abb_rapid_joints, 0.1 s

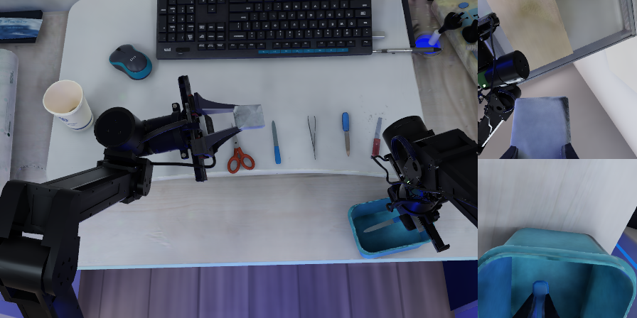R joints 18 92 61 -56 2 89, 269 -220 5, 1 -4 -100, -95 -32 1, 7. L joints -12 111 55 73 70 -174, 387 52 158, 13 -99 11, 94 15 31, 29. Camera 2 1 864, 41 7 -91, -1 -100 -8
T_ROB_R: MoveAbsJ [17.8,91.6,60.6,-55.9,2.5,89.4], vmax, fine, tool0;
T_ROB_R: g_MoveTo 7.1;
T_ROB_L: MoveAbsJ [-11.6,110.8,55.0,73.5,69.5,-174.4], vmax, fine, tool0;
T_ROB_L: g_MoveTo 28.5;

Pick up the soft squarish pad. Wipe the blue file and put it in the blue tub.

T_ROB_R: MoveAbsJ [17.9,92.7,58.4,-52.8,3.4,89.8], vmax, fine, tool0;
T_ROB_R: g_MoveTo 0.0;
T_ROB_L: MoveAbsJ [-11.6,110.8,55.0,73.5,69.4,-174.4], vmax, fine, tool0;
T_ROB_L: g_MoveTo 0.0;
